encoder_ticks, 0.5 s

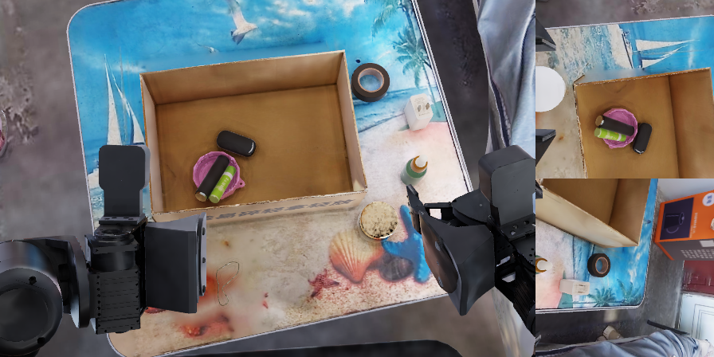R joints 37 -14 0 -135 -12 43 -2, 362 -235 158, 81 10 -58, 15 -99 4, 105. L joints -4 34 -26 -117 93 65 68, 361 145 130, 41 -9 -91, -21 -98 0, 74. Camera 164 36 985, 27 -6 -96, -20 -98 0
2470,1886,2044,513,1917,2541,2030,105,2006,2439,1757,716,3110,2784,2817,74

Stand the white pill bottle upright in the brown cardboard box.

2470,1886,2044,513,1917,2541,2030,105,2025,2443,1752,723,3060,2769,2773,75
